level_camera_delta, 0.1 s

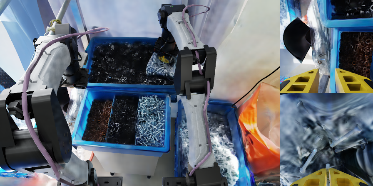R 111 634 593, 1 100 10, 89 4 -45, 3. L -224 565 407, -15 96 22, 99 16 -5, 19. Camera 710, 0 83 55, 100 0 0

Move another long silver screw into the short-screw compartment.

R500479501503501501497 L500500500500500500499
